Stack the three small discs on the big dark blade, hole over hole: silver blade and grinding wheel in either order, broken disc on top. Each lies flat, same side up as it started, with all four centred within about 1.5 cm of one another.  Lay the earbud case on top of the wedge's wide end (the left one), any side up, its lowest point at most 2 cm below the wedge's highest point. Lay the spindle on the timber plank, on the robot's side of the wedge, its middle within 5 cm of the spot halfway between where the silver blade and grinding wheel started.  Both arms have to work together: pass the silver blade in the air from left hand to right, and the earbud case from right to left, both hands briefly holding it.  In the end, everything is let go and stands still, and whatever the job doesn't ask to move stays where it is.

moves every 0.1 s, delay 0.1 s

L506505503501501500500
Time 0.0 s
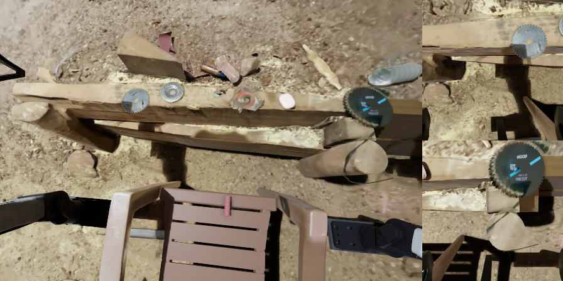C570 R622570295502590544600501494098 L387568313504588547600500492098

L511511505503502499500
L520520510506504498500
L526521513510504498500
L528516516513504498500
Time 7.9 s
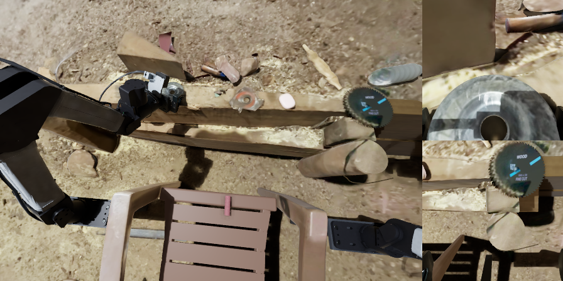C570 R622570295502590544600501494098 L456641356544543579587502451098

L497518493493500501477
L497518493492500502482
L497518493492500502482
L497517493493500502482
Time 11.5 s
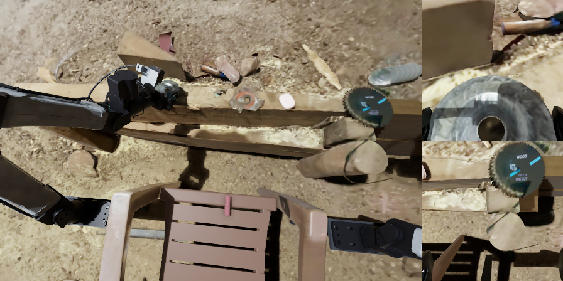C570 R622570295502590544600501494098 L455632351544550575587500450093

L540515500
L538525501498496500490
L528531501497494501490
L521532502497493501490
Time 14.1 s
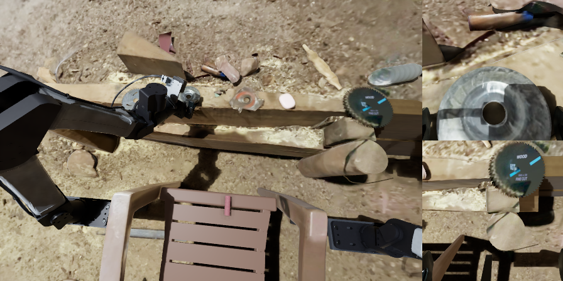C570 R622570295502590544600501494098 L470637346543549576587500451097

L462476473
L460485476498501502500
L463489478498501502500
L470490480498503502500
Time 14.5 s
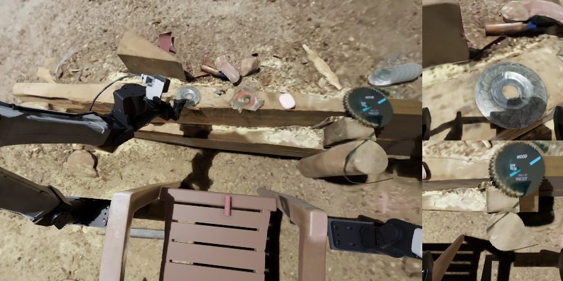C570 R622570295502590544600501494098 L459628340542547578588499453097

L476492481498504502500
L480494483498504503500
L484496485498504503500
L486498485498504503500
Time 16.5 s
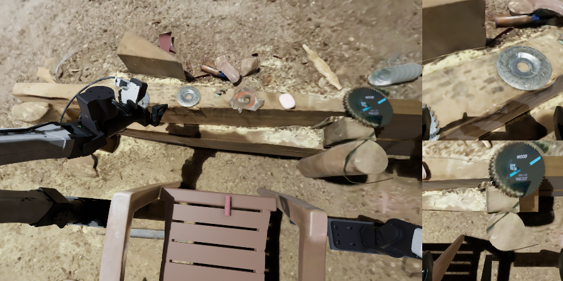C570 R622570295502590544600501494098 L447623332543549576587499451097

hold
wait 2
R492503502501499500500 L498500500502500501500
R485506504 L496500500504502503500
R473510509504498500500 L492501500507504505491
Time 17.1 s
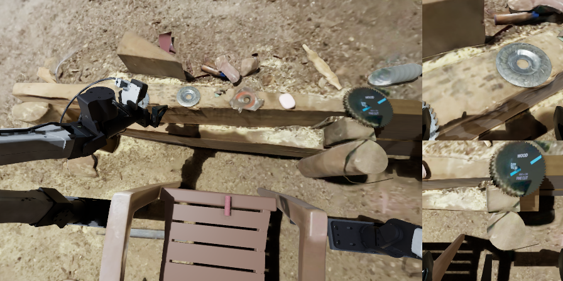C570 R620572295501590543600502495098 L447624331543550575587500450097

R466507512508498500500 L491498502510505506491
R465505513510500500500 L492494503513506506495
R466502516512501500500 L494491504514508507500
R466503518512502500500 L494491504515508507500
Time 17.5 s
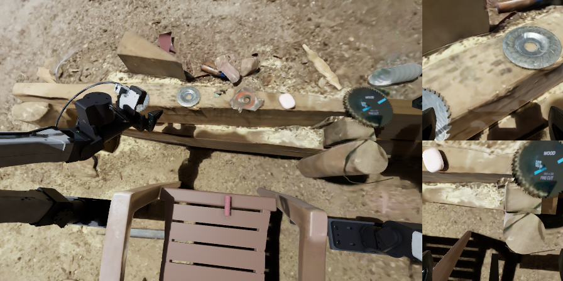C570 R608578296496590543600503502098 L442628330542551575584509446088

R466504519512502500500 L493490504515509507500
R477499517511504500500 L497490504513507504500
R477498517512504501500 L497490504513507505500
R474499518513504501500 L497491504514508505500
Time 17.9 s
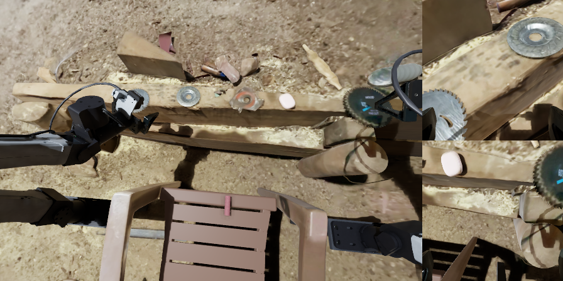C570 R596583300495588546600503506098 L439628329544548576579521442088

R466503518512502501500 L494494503514508507500
R475498516511503501500 L496495503511507505500
R476497518512503502500 L498496503511507505500
R472501520511503502500 L497498503511508506500
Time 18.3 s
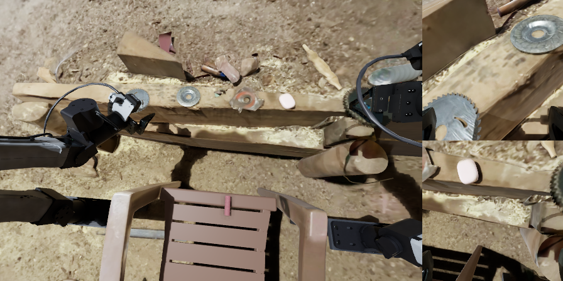C570 R586586302493586551600503509098 L436627329545543578573531440088

R464507521511501502500 L494501501512508507500
R472504519509502502500 L496500502510507506500
R473504520510503502500 L497499501511508506500
R470504521510503502500 L496497502512508506500
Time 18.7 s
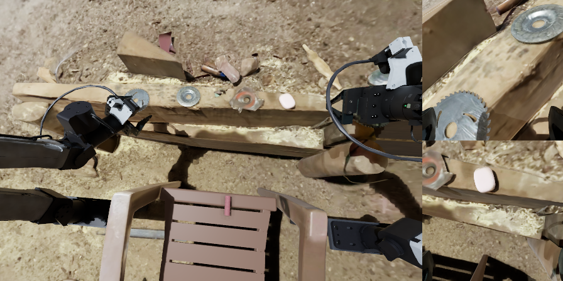C570 R576590305491583555599503512098 L433628329547541578567541438088

R462507522511501502500 L493499501512508507500
R471505519509501502500 L496499501510507506500
R471504519509502502500 L497497501511508506500
R469503520510502503500 L497498500512509507500
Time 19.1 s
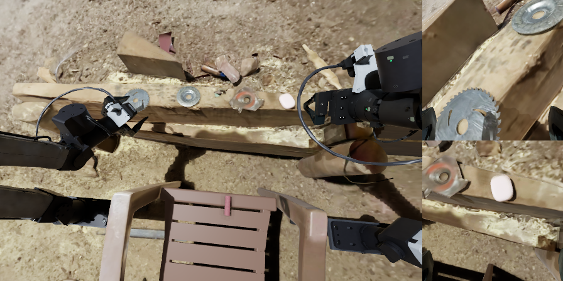C570 R566595308489580558599503515098 L430629329549538579560551438088

R460506521511501503500 L494501500512509508500
R469504518509501502500 L497500500510507506500
R470504519510502502500 L497498500511508506500
R468503520510502503500 L496497499511509506500
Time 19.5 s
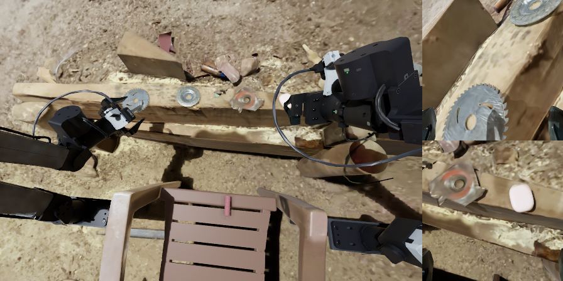C570 R556599311487578562598502518098 L427630328551536578552560439088

R460506521511500503500 L493500499512509508500
R468503517509501503500 L497500499510508506500
R467500519510501504500 L498500498510508506500
R464497520511501505500 L496499498511509507500
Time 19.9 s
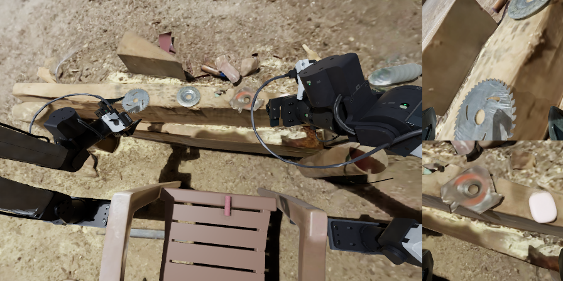C570 R546605314485575564598501521098 L424631328553533578544568441088

R457500522512500505500 L493501498512509508500
R464495520511500505500 L496501498509508506500
R463491521512501506500 L498501497509508506500
R460489523512501506500 L497500497510509507500
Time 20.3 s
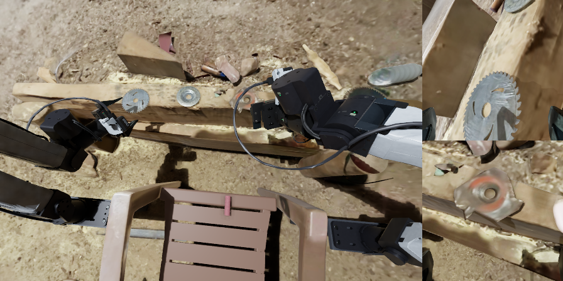C570 R536611316483573566597500525098 L421631328556531577535575445088

R452492525513500506500 L494503497511509508500
R462493520511500505500 L496503497509508506500
R463494519510500505500 L497503496509509507500
R461493520511500505500 L496502496510509507500
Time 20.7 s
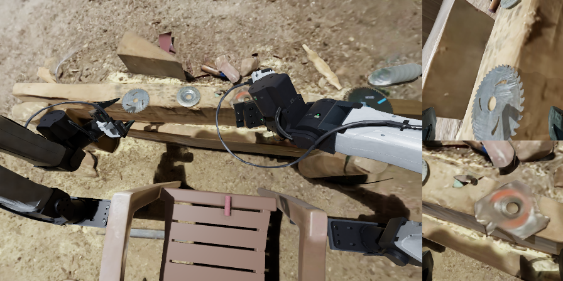C570 R526614320480570569596500527098 L418632328558529576526582449088

R453495523512499506500 L494503496510509508500
R462495517510499505500 L496504496508508506500
R463496517510499504500 L497503496508509507500
R460494519511499504500 L496504496509509508500
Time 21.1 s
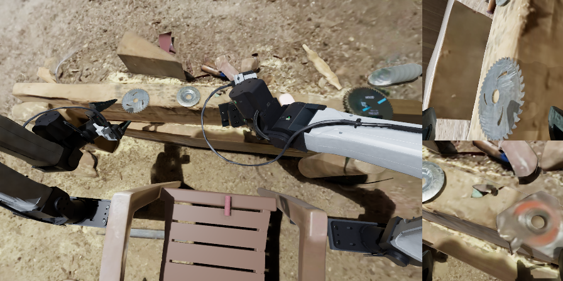C570 R515618323477566571595501530098 L415632327560527575517588455088

R452496522512498504500 L494505497510510509500
R461496516510499503500 L497506498507508506500
R463498515510499503500 L497505499508509506500
R461498517511499503500 L496505499508509507500
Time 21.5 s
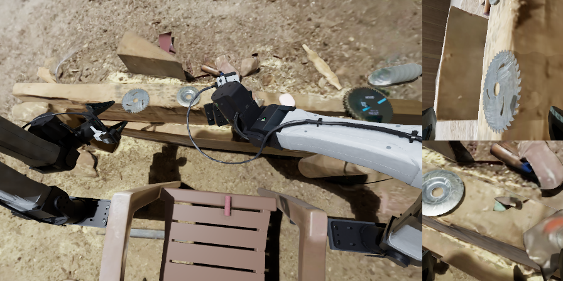C570 R504622327474562574595501533098 L413633326563526574508592462088

R454499520512498504500 L493506499510510508500
R463499515510498503500 L496506499507508506500
R464500514509498503500 L498510497505509506500
R464498515509499503500 L498510497504509506500
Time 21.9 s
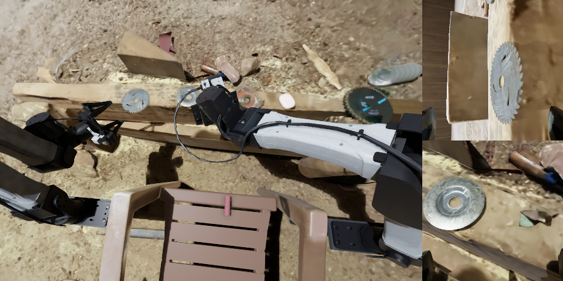C570 R494626331471558576593500536098 L410633326565523572498596472088

R461498517510499504500 L497512498504508506500
R467500512509499503500 L498512498502507504500
R475503510507499502500 L503513499500506502500
R480501511507500502500 L506513501498505501500
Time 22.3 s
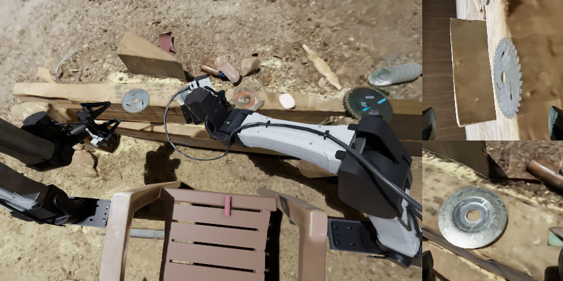C570 R484629334468554578592500538098 L408633326567522571489597480088

R483499513507501502500 L506513503497504500500
R485498512506501502500 L507512503497504500500
R487498510506501502500 L507512502496503499500
R489498509505501502500 L508513501496503499500
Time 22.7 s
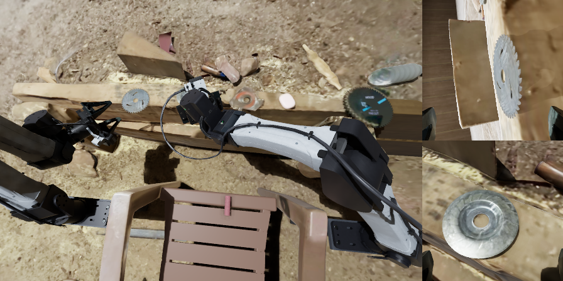C570 R481632336467553578592499539098 L408633328568522570486598483088

R490499509505501502500 L510513502495503498500
R491499510505501502500 L511512505496503499500
R492500510505501502500 L511510506497502499500
R494498509504501502500 L508509505496501499500
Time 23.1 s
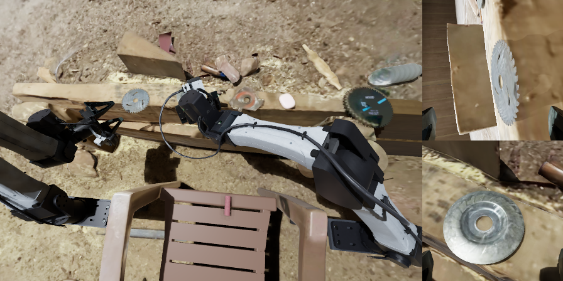C570 R479633337467553578592498540098 L410634328569522568486597483088

R494495508504501503500 L504510503496500499500
R494493507504501503500 L502508503496499498500
R494492507504501503500 L502508503496499498500
R494492507504501503500 L502508503496499498500
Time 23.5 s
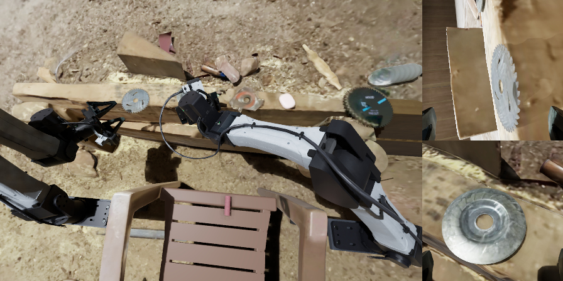C570 R479634337467553578592498540098 L411635328570522568486597483088

R494492507504501503500 L502506503497499499500
R495494505504501502500 L501503502
R498497504503501501500
R500500502
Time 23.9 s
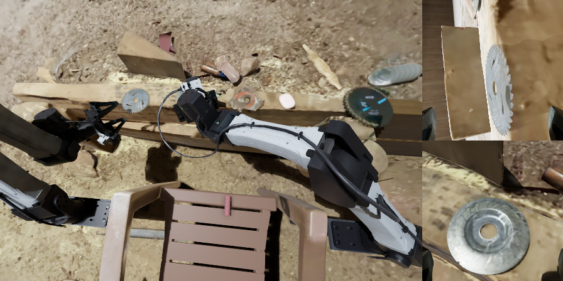C570 R477633339466550580592499540098 L411637329570524568487597480088

R501500502
hold
hold
hold
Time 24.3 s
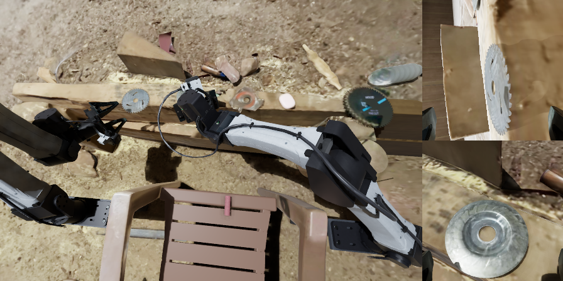C570 R477633339467549581592499539098 L411637329570524568487597479088

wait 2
R499503500 L502501502
R498506501 L504502504
R494512503 L508504509
R492518505 L511505513
R492520505 L512504515
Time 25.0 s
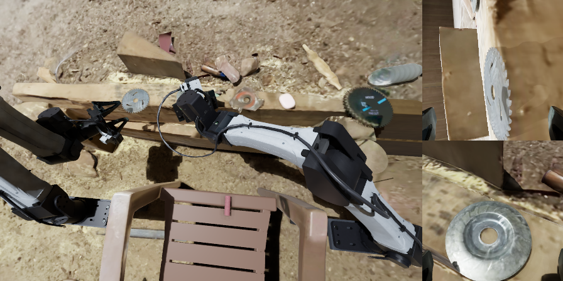C570 R476634340466548581592499539098 L413638331570524567486597480088

R494520504 L511502515
R497514502 L509500514
R499507500 L507500513
R500503499 L504500509
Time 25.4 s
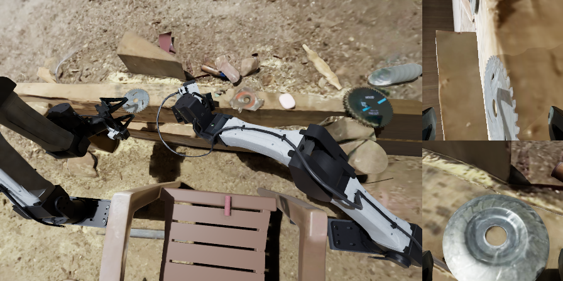C570 R474640342466548581592499539098 L418639335571524566486597480088

L501500506
L499500503
R501502499 L499499502
R502503499 L499497502500499500460
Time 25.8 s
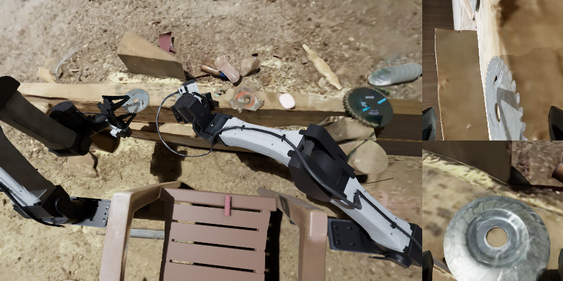C570 R474639342466548581592499539098 L419639336570524567486597480088

R502503499 L499496502500499500460
R502504499 L499495502500500500460
R502504499 L499493502500500500460
R501506500 L500492502500500500460
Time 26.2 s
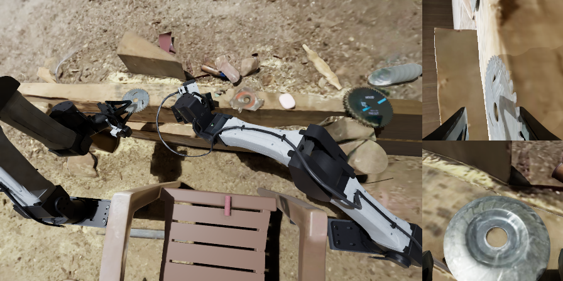C570 R474639342466548581592499539098 L419639337570524567486597479030

R501508501 L500490502500500500480
R500511503 L499490502
R499513505 L499496499
R498511507 L499496499
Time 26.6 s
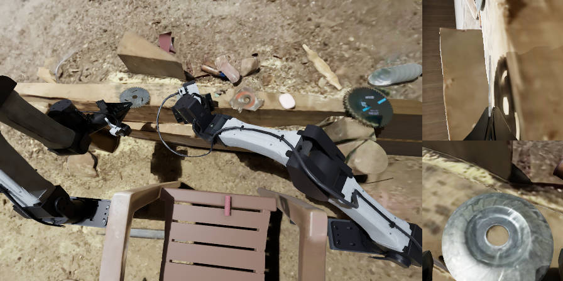C570 R473641342466548581592499539098 L419637337570523567486597482002

R498510508 L499497499
R499512509 L499497499
R500514510498500498500 L499497499
R502516509497499497500 L499497499
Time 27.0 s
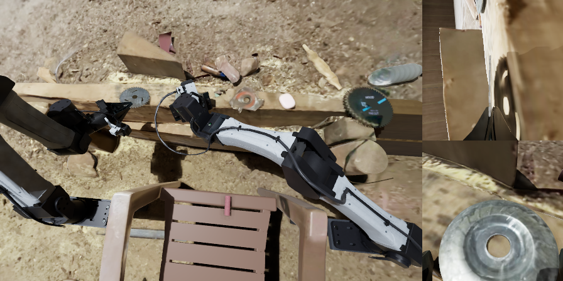C570 R471641345466545582592501538098 L419637337570523567486597481002

R503517507496499496500 L499497499
R504517504496499496500 L499498499
R505518501496498495500
R506518499496498495477
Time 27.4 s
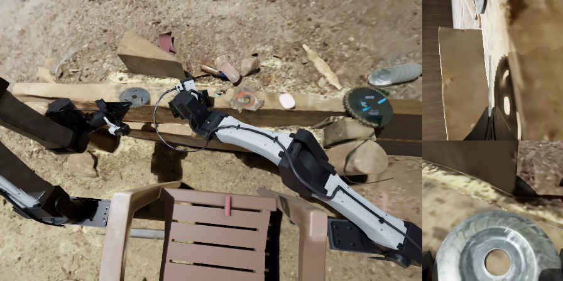C570 R470641347466544583593501538098 L419636337570525567486597479002

R506517499496498495477
R506517499496498495483
R506518499495498495483
R506517499496498495483
R506516499496499495490
R506515499496499495490
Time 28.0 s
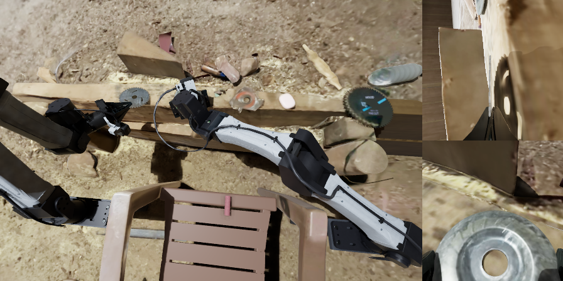C570 R470641347466544583593501538092 L419636337570525567486597479002

R506509497496499496490
R506502496497500496490
R506494494497500496490
R507487493497500496490
R506485492497500496490
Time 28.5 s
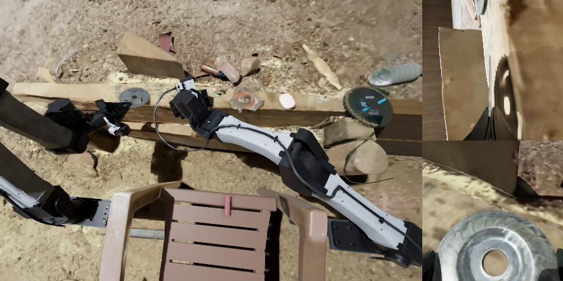C570 R470641347465545582592501539092 L419636337570525567486597479002

R505480492497500497490
R503477492
R503474492
R502472492
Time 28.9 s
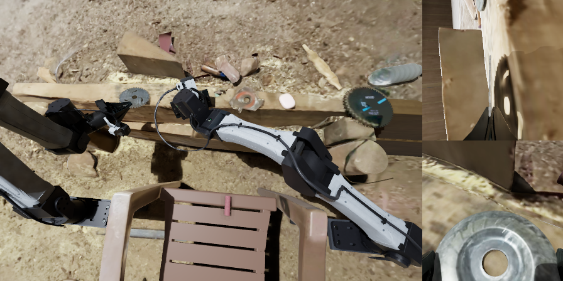C570 R472641346467548581592499539092 L419636337570525567486597479002

R500470492
R499468493
R498465493
R497464494
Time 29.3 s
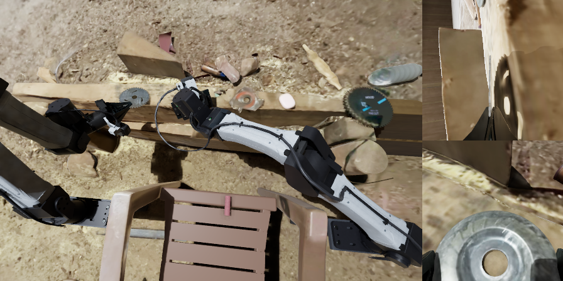C570 R473641346468551580592497539092 L419636337570525567486597479002

R496464494502500503490
R495465495502500504490
R495465495502500504490
R495464495502500504490
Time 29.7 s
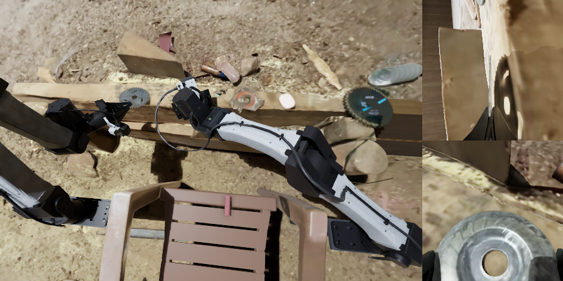C570 R473641345469552580592496539092 L419636337570525567486597479002

R495465495502500504490
R495465497503500505490
R494466501504500507490
R492467502505500508490
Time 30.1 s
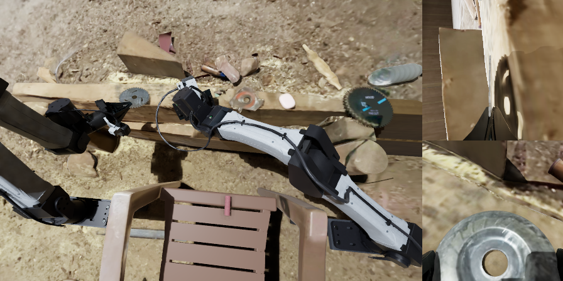C570 R475640344471555578592494539092 L419636337570525567486597479002

R491469503505500508490
R491476503505500507490
R492485502504500506490
R493492502503500504490
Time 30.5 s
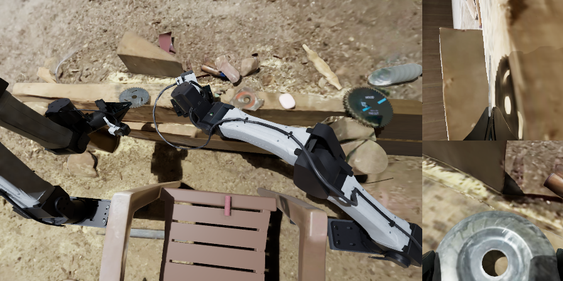C570 R474634344469552580592496539092 L419636337570524567486597479002

R495496501502500503490
R497498501
R498499501
hold
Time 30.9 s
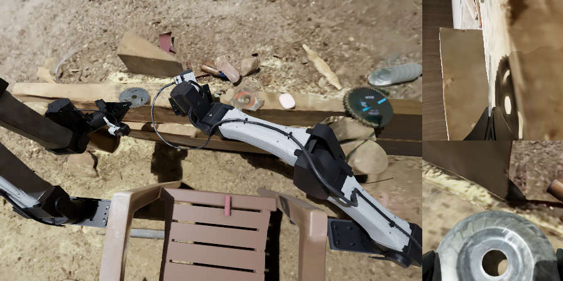C570 R473632345467549580592498539092 L419636337570524567486597479002

hold
R501502501
R501502501
R501502501
R501502501
R501502500
R501502500
hold
R501502500
R506501500 L500495501
R511500500500502500490 L500490501
